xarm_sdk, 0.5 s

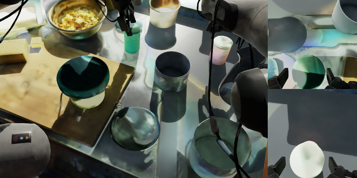R 789 -46 113, 20 1 -98, 10 -99 1, 89. L 708 309 110, 6 -31 -95, -97 -23 2, 80. Camera -57 -21 811, 56 23 -80, 39 -92 1
right.set_servo_cartesian([789.1, -45.9, 112.6, 179.6, -11.8, 6.0])
right.set_gripper_position(847)
left.set_servo_cartesian([708.4, 308.6, 110.2, 178.9, -18.1, -76.1])
left.set_gripper_position(766)

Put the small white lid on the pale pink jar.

right.set_servo_cartesian([789.4, -45.8, 111.3, 179.9, -12.5, -16.4])
right.set_gripper_position(850)
left.set_servo_cartesian([715.0, 310.5, 109.5, 179.4, -17.9, -76.6])
left.set_gripper_position(767)
